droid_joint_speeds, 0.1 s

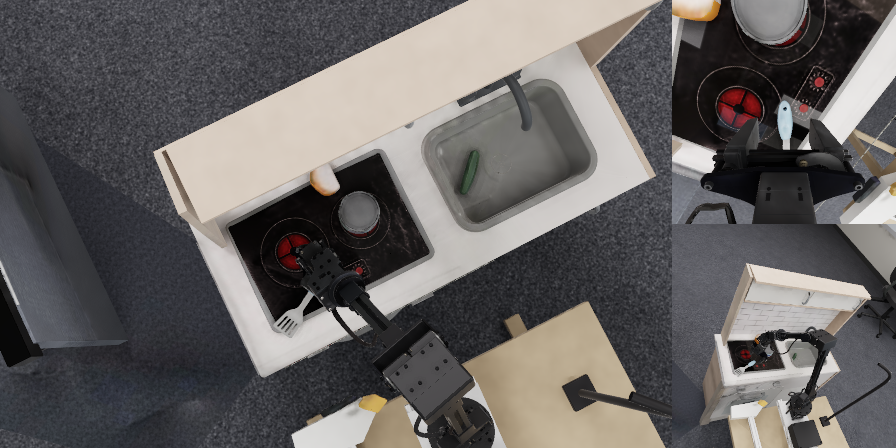R joints 17 20 30 3 40 -106, 282 85 120, 0 1 -100, -86 -50 0, 55. Camera 196 121 1498, 11 -6 -99, -40 -92 1

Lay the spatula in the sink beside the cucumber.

[0.00, 0.00, -0.01, 0.00, 0.01, -0.01, 0.00]
